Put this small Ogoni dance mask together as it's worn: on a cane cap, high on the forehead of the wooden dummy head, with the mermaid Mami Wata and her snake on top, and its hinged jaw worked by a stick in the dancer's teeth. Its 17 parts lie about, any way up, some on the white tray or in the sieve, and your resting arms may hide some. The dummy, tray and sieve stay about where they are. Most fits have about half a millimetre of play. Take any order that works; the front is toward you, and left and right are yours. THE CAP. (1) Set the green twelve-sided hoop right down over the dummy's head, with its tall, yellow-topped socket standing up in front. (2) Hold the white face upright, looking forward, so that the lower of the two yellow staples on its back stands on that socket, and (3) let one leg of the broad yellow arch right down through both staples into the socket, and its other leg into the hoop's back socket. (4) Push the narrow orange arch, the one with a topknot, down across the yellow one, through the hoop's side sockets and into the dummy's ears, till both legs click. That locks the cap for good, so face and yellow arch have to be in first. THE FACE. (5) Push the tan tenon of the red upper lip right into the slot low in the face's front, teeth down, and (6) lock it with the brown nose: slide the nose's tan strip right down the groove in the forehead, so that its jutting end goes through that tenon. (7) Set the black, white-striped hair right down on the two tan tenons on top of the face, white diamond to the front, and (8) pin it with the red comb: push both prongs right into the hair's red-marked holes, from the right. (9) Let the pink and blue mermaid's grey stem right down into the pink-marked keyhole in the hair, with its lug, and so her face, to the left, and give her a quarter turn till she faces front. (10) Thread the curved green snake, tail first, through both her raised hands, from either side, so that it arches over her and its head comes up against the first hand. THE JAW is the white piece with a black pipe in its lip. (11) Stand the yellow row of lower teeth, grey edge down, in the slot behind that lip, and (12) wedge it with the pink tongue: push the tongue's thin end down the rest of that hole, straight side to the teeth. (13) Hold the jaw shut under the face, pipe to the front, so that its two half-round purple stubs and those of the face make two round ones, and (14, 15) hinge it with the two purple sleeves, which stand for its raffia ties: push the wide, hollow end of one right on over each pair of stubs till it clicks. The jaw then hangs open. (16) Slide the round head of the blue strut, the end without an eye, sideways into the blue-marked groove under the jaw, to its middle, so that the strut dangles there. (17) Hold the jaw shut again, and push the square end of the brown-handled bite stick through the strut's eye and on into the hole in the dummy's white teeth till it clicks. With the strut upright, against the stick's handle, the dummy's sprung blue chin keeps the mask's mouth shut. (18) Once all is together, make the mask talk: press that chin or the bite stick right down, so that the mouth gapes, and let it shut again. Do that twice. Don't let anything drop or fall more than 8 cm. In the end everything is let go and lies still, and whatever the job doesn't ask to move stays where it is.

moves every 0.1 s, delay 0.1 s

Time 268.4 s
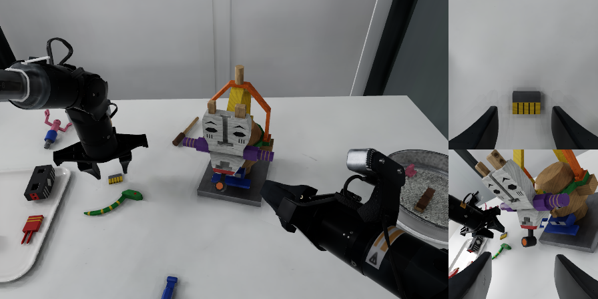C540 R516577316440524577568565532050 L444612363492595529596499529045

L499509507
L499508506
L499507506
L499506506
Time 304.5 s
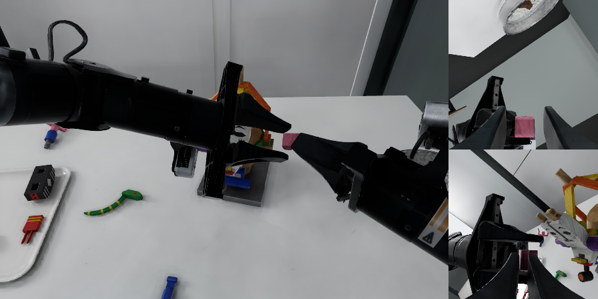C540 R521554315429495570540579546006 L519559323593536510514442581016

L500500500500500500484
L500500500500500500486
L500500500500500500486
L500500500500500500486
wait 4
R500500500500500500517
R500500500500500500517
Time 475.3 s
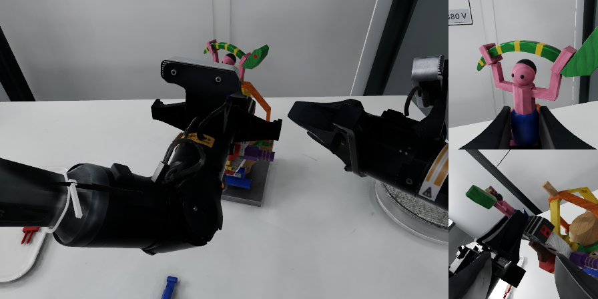C540 R523552323430508571552574542050 L504554348519489598598509482023

L496499501501487499490
L496499501501492500490
L497499501501496500490
L498499501
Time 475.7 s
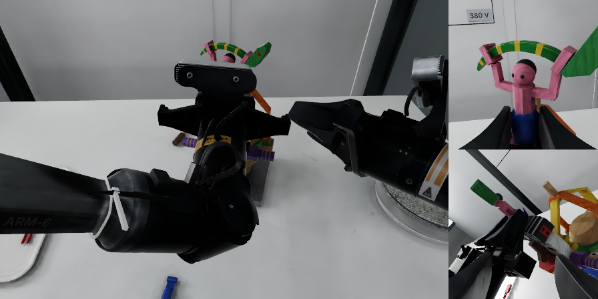C540 R523552323430508571552574542050 L504554348509489599599509492023

L498499501
L498499501
L498499501
L498499501
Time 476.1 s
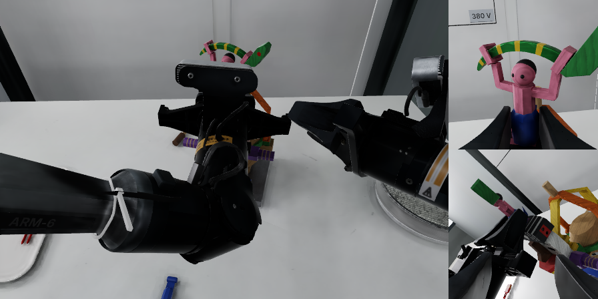C540 R523552323430508571552574542050 L504554348508489599599509493023

hold
hold
hold
L499499500500500500514
L499500500500500500512
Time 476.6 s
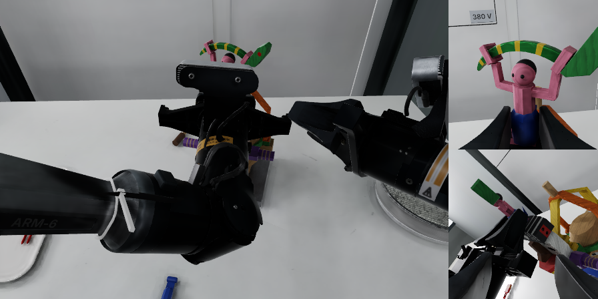C540 R523552323430508571552574542050 L504554348508489599599509493025

L499500500500500500509
hold
hold
hold
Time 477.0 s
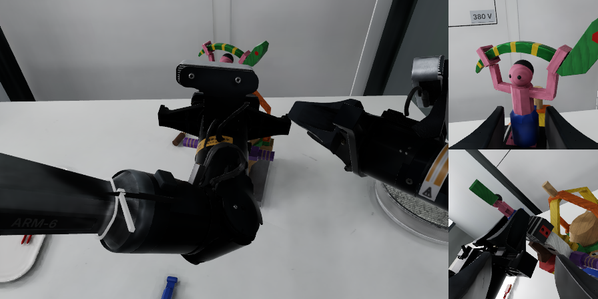C540 R523552323430508571552574542050 L504554348508489599599510493034

L500499500501504500500
L500498500501508500500
L501498500501515500500
L504497499500520500500
L505498498500522500500
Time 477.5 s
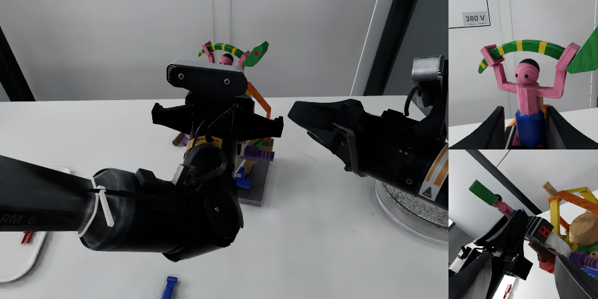C540 R523552323430508571552574542050 L502554349519488597598511482034

L506498498500523500500
L506498497500522500500
L505498497500522500500
L505498496500515500500
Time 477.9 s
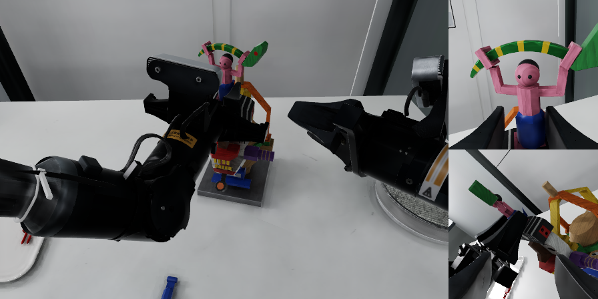C540 R523552323430508571552574542050 L503554349538488592592511463034

L504499496500509500500
L503498496500504500500
L502499497
L502499497499501500466
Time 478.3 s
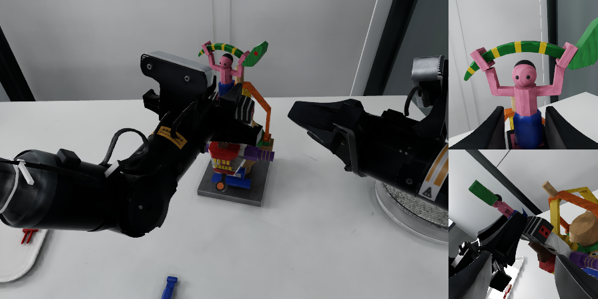C540 R523552323430508571552574542050 L503554348546488588588512455034

L501499498499501500466
L501499498499501500478
L501499498499501500478
L501499499500501500478
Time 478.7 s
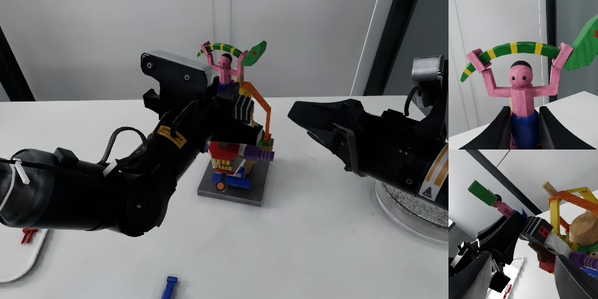C540 R523552323430508571552574542050 L503554348547489588588511454023

hold
hold
hold
hold
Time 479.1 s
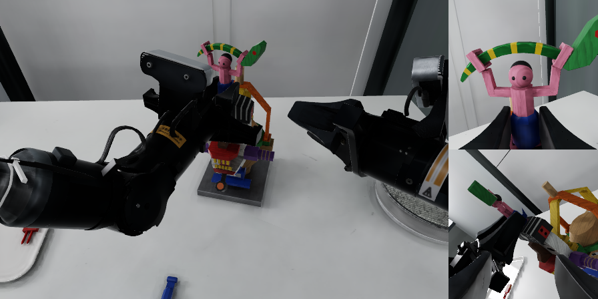C540 R523552323430508571552574542050 L503554348547489587588511454023

L499500500500495499490
L498501501500490499490
L499500501500486499490
L498500501500484499490
L498500501500483500490
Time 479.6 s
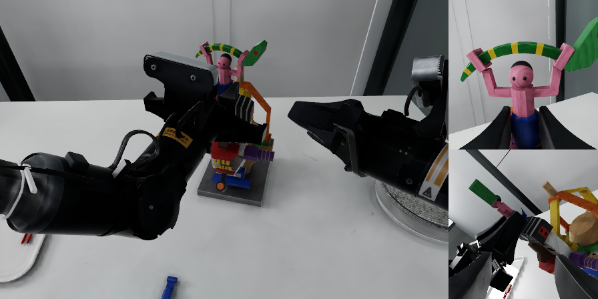C540 R523552323430508571552574542050 L503554348539489591592510462023

L498501501500482500490
L498501501500482500490
L498500501500483500490
L498500501501488500490
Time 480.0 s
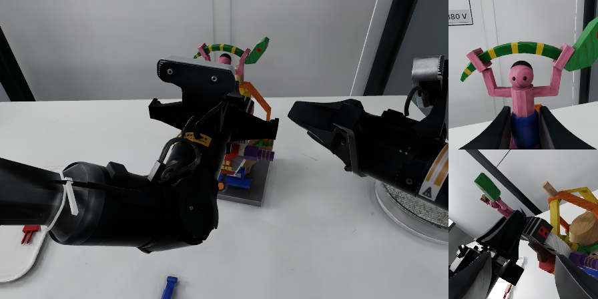C540 R523552323430508571552574542050 L503554348520489597598509481023

L499500501501493500490
L499500501501496500490
hold
hold
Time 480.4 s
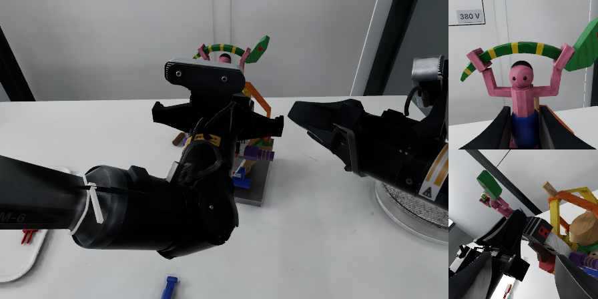C540 R523552323430508571552574542050 L503554348516489598598509485023

hold
hold
hold
hold
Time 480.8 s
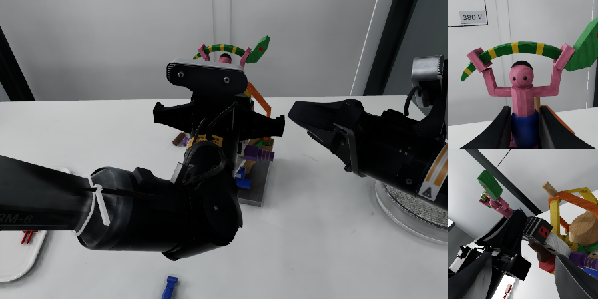C540 R523552323430508571552574542050 L503554349515488598599509486023

hold
hold
L499500501500499501517
L499500501501498501517
L498501491500499500513
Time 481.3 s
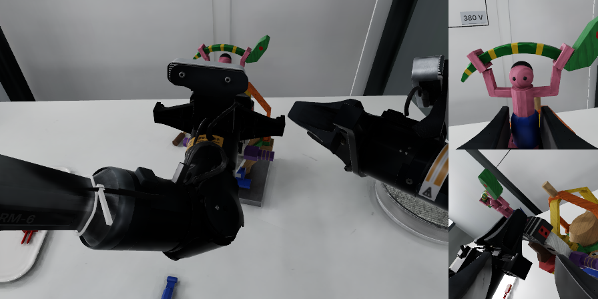C540 R523552323430508571552574542050 L503554349514488598599510487032

L498504480
L498509470495505499500
L496511465492508498500
L487519470488508496500
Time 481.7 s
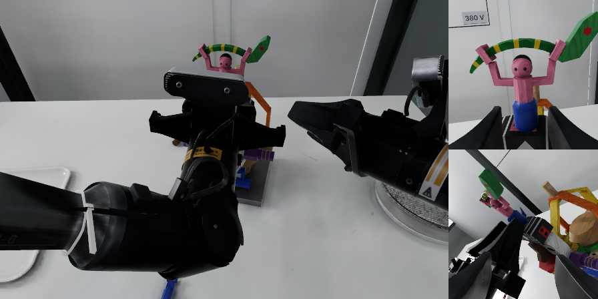C540 R523552323430508571552574542050 L502555343515489598599510486038

L480528477484508495500
L480530484484507495500
L477531489484505496500
L473532493484504497500
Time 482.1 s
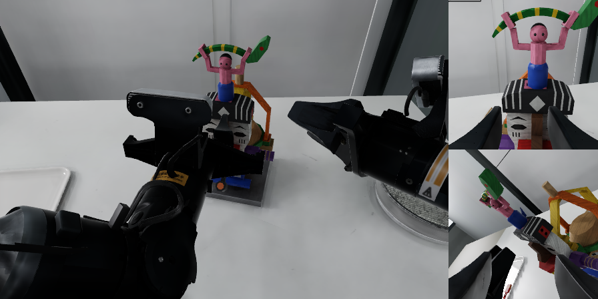C540 R523552323430508571552574542050 L495562335522503598598502478038

L468534494483503498500
L479525495488502498500
R501500500501502496500 L479523496489502499496
R501499500503505493500 L475525496488502499500
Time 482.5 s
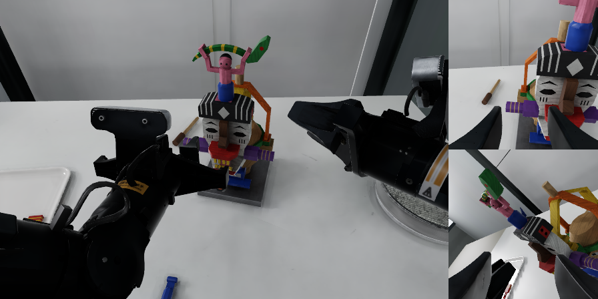C540 R523552323431508572552574542050 L486569334522516596598497478037

R502498500504507490500 L469530496486501499500
R503495500504507490500 L466532496485500499500
R503495500504507489500 L466531496485500500500
R503494499503507489500 L465530496485500500500
